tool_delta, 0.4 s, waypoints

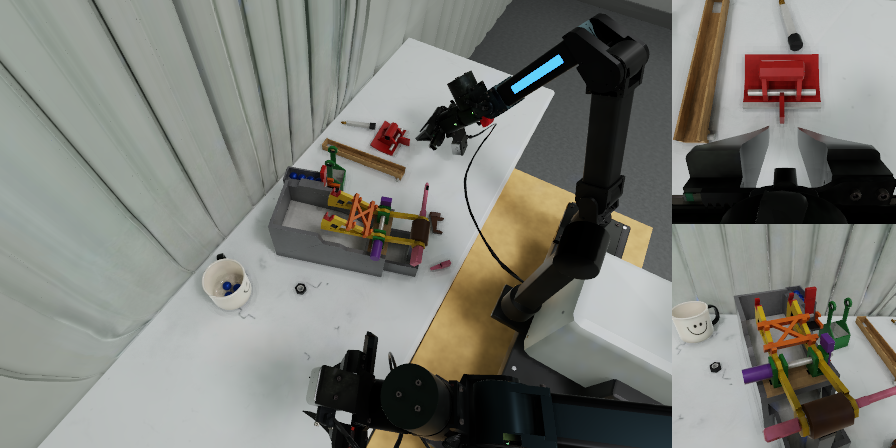R 225 809 776, -57 77 29, 46 0 89, 27. L -36 590 78, -84 51 17, -18 1 -98, 42. Camera 874, -1 86 52, 100 1 0

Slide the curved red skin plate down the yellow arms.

R500497502501500501499 L502504499498500500501
